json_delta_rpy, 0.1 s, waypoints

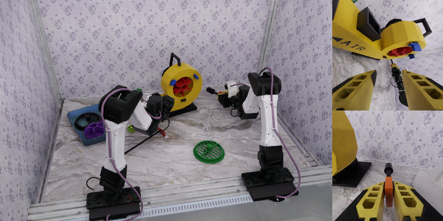R 532 -274 85, 93 35 -15, 36 -93 4, 12. L 390 33 154, 85 -49 -18, -2 -37 93, 49. Camera -735 226 941, 80 -13 -58, -16 -99 0

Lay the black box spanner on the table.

{"right": {"position": {"x": 5.6, "y": -2.2, "z": -24.0}, "rotation": {"roll": -0.3, "pitch": -1.1, "yaw": 1.2}, "grip": 0.00}, "left": {"position": {"x": -4.9, "y": 9.7, "z": 7.9}, "rotation": {"roll": 7.1, "pitch": -2.4, "yaw": -4.3}}}
